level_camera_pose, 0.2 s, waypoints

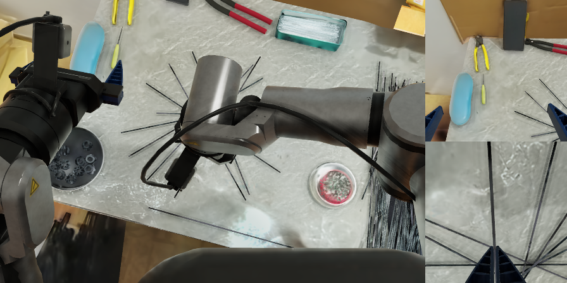R -9 794 206, -4 100 3, -86 -5 51, 2. L -201 597 298, 15 54 83, 98 1 -18, 101. Camera 860, 1 96 26, 100 -1 0
R498699301496600503414495551002 L450649324515554583598501482101

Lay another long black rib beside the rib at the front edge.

R498699293496600502430496571000
